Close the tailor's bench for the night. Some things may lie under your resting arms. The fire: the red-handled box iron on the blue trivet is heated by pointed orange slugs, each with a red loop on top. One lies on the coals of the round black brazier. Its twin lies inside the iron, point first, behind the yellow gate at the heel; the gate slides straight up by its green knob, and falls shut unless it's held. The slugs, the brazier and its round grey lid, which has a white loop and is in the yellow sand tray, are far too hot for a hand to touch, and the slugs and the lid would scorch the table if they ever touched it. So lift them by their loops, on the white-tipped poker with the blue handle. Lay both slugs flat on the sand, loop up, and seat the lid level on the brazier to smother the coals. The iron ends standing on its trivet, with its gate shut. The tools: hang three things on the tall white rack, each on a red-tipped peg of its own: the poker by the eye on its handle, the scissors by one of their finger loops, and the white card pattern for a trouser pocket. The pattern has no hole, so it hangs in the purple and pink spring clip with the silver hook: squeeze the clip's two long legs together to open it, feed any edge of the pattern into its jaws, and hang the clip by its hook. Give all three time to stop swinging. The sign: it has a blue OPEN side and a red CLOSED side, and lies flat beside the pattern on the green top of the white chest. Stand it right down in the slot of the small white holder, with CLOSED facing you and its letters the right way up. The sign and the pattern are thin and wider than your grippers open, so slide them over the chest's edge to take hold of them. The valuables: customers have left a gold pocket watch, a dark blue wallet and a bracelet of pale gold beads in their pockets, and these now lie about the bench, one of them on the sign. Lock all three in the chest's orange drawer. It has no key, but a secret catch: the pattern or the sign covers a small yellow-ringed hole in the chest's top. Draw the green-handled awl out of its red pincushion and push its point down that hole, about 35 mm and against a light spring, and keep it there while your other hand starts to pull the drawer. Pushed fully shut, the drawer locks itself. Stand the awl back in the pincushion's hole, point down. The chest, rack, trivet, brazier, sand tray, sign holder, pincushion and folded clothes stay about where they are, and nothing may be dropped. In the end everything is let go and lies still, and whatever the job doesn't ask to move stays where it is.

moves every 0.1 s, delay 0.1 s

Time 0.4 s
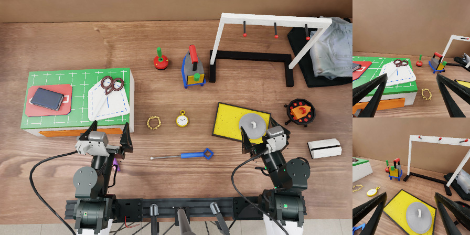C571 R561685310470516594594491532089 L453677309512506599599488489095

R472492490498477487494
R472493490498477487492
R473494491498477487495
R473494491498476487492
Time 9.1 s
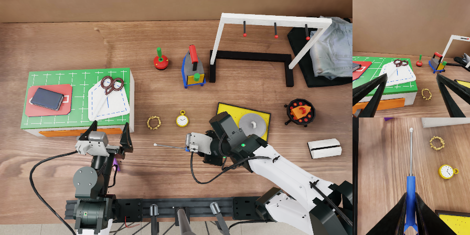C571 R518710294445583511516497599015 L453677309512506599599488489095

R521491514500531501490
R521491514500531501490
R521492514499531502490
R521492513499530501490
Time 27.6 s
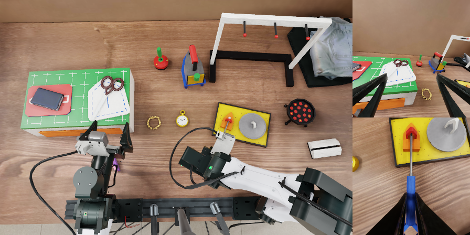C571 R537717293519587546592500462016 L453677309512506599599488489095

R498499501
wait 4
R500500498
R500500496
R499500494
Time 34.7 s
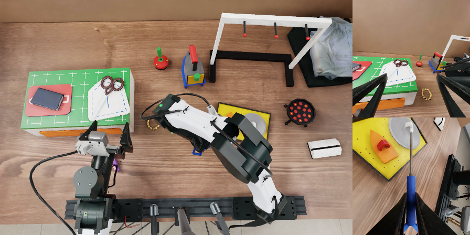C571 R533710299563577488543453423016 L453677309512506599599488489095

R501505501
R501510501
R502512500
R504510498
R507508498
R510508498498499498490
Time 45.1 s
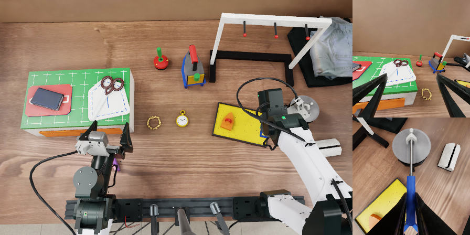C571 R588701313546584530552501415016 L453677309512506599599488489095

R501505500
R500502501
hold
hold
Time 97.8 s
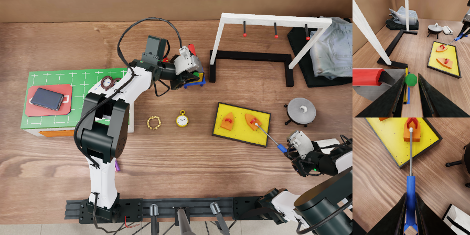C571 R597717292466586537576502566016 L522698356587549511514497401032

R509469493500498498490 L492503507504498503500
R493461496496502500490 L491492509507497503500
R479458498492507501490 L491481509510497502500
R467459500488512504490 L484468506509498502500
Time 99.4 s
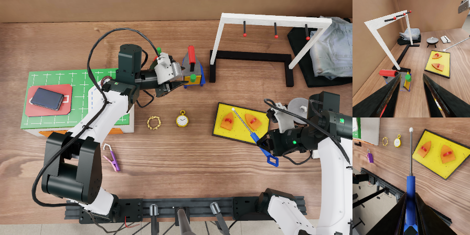C571 R562680293452587511585543529016 L509676346589535529523520405042

R463478514487517510490 L487488488515488498500
R461478515487517510490 L488488488515488497500
R462478516488516510490 L489488488515489497500
R461478519488516510490 L489488488515488497500
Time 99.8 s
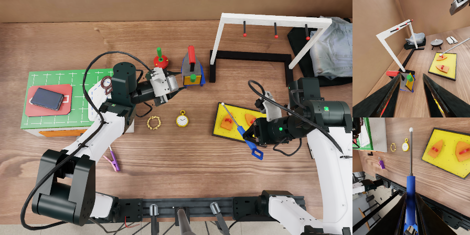C571 R549673297446584505584553511016 L506673340588523541532535412042

R460478520488515510490 L488488488516488497500
R460479519488514510490 L488488489515487497500
R460479520488514510490 L488488489515487496500
R459479520488514511490 L488487489516487496500
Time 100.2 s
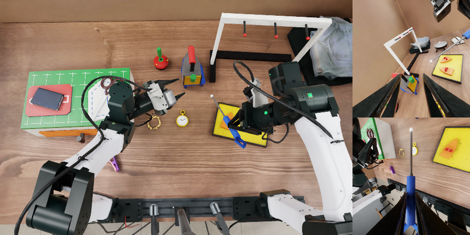C571 R538668303441581502580559494016 L505671334586511549539547421042

R458480521487514511490 L487488489515487496500
R458480521487514510490 L487488489515487496500
R457480521487513510490 L486488489515487495500
R460481520488512510490 L487488490514487495500
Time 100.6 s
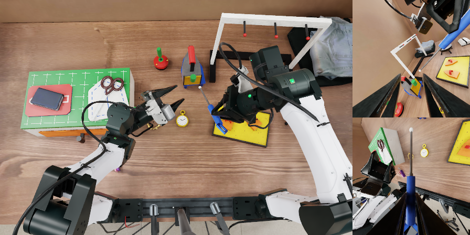C571 R526664311435576501574564478016 L504668328584498555546557432042

R470485514490509508490 L488491495510488496500
R474487512491508507490 L488492498508489497500
R476488511493506506490 L488492499508489497500
R476488511495505506490 L489493498508490497500
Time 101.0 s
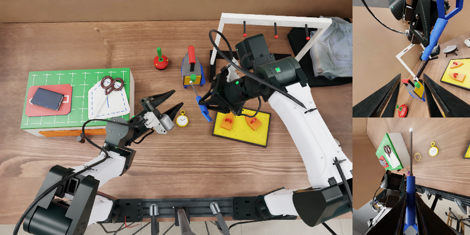C571 R518661316431572500568565465016 L503666324581488557552562441042

R478489509496504506490 L490495499507490498500
R481490508497503505490 L490498501505491498500
R483490506497503505490 L490498502505491499500
R484491506498502505490 L490498502505491499500
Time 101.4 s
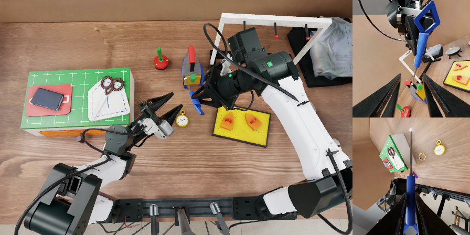C571 R513660319429570500564565459016 L502665322579482558555563445042

R484491505498502504490 L491497502505491499500
R484491505498501504490 L491496502505491499500
R485491505499501504490 L490496502505491499500
R488492503500501504490 L490496503504492499500
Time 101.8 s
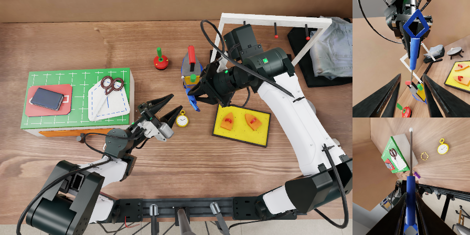C571 R511659321428570500562564455016 L502664321578480559556564447042

R490492501500500504490 L491498504503492500500
R491493500501499503490 L492498504503493500500
R491493499501499503490 L492497504503493500500
R491493499501499503490 L492497504503493500500
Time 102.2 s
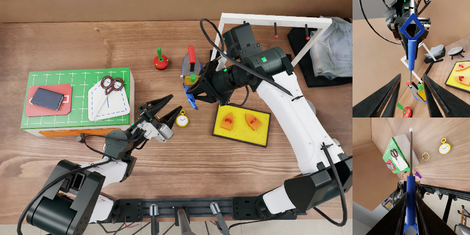C571 R510659322427569500561564454016 L502664320578479559557565449042

R491493499501499503490 L492497504503493500500
R493494500 L493496504503494499500
R496496500 L495496503502496499500
R498498500 L497498502
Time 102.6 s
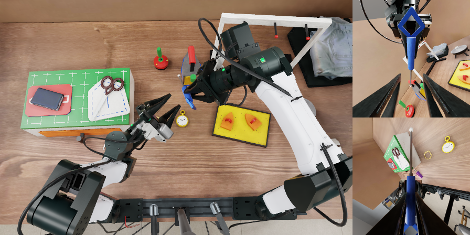C571 R508657322426567500560566455016 L500664321575477562559566453042

hold
hold
hold
hold
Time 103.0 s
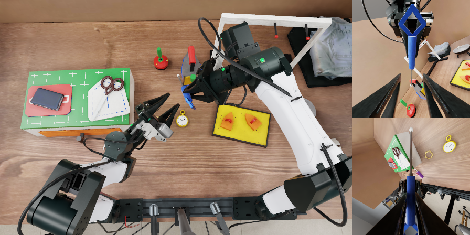C571 R508657322426567500560566455016 L500664322574477564560566454042

L506497506
L512495511
L512493512
L512490514
L511491515501499500500
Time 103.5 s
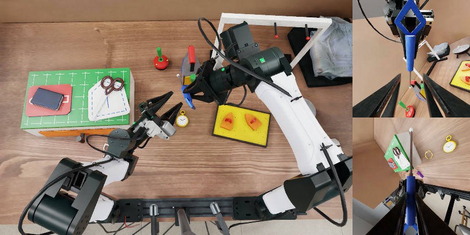C571 R508657322426567500560566455016 L502664323574478563559565453042

L512492515
L510492513
L509493511502499500492
L509493510502499500492
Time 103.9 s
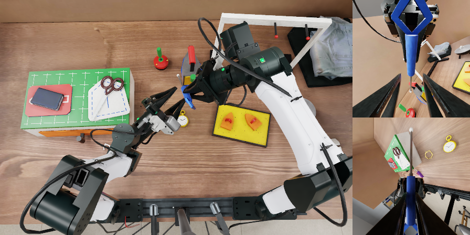C571 R508657322426567500560566455016 L505663326574479564559565453040

L510492510
L510493511501500499500
L509493510
L506495508
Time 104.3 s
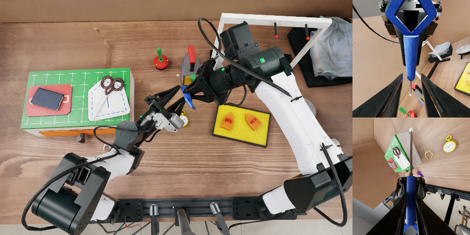C571 R508657322426567500560566455016 L507662327574479564559566454035

L505495506
L504495505
L504495505
L504494505
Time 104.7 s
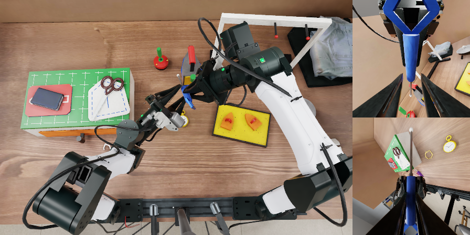C571 R508657322426567500560566455016 L507662328574479564560566454035

L503496504
L502498502
hold
L501500500500501500465
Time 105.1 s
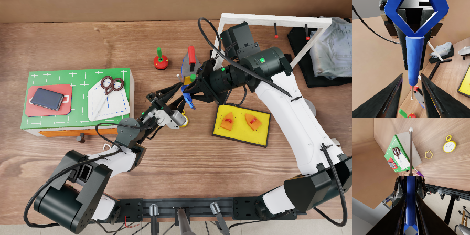C571 R508657322426567500560566455016 L508661329574478564560566454035

L501500500500501500465
L500499500500500500485
L500499500500500500486
L500499500500500500486
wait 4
R501501500500500500528
R500501500500500500528
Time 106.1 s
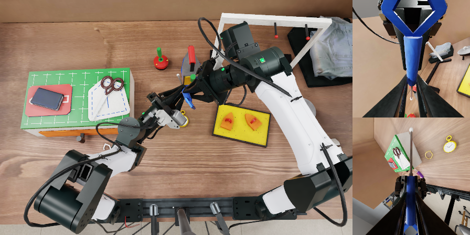C571 R508657322426567500559566455019 L508661329574478564559566454015

R500501500500500500520 L499498500
L499497499
L499497499
L499497499
L499497499
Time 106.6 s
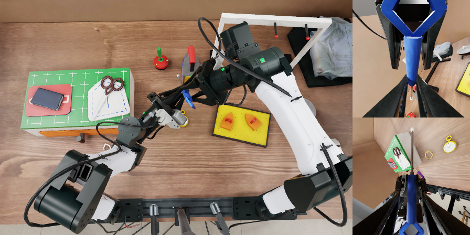C571 R508657322426567500559566455042 L508661329574479564559566453015

L499498499
R512491500
R524482501
R522480503
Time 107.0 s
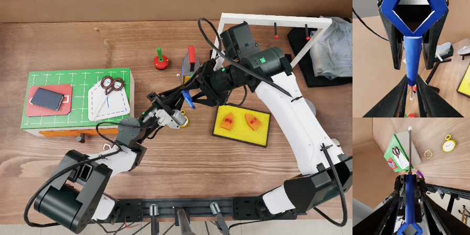C571 R509656321426567499560565454042 L508661329574478564559566454015

R529485504504501498500
R535494498503501494500
R542495496504501491500
R545497495507502488500 L506499505497497498490
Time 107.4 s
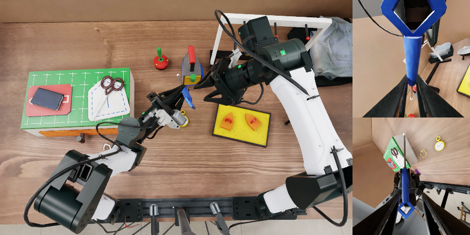C571 R517652320427569498561563452042 L508661329574478564559566454015

R546500493510502486500 L513498509494494496490
R548504490509502484500 L518497514491491494490
R538507490506501487500 L512498514492491494490
R539513489504502485500 L510501517491490493490
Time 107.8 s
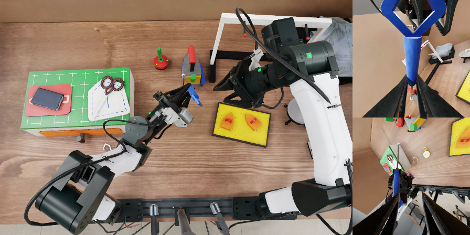C571 R531651318436577506567559454042 L513659330571478567563562453015

R543517488502502484500 L513506519489489493490
R550517485502503482500 L518509520487488493490
R540513488502502485500 L512508516489490495490
R540514487502502485500 L510508517490489494490
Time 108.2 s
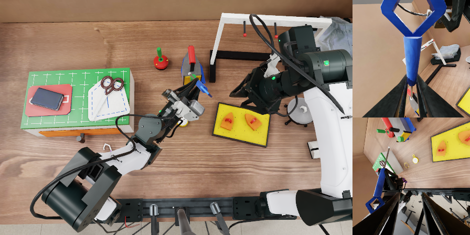C571 R542653315447584511572552455042 L518659334564480574570554454015

R543515485502502484500 L512508518489489494490
R550516482501503482500 L518511519487489493490
R539513485501502485500 L512509515490490494490
R540514485501502485500 L511510515490490494490
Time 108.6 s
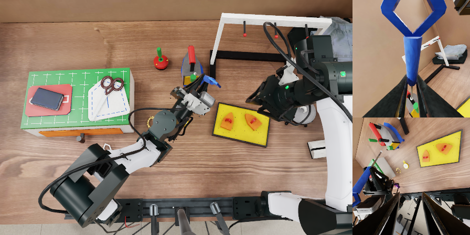C571 R554656312458589516577544454042 L523659338556484581577546456016

R543515484500502484500 L513512517489489494490
R550516483501503482500 L518514518488489493490
R539512486501502485500 L513512513491491494490
R539512486501501484500 L512513513490490494490
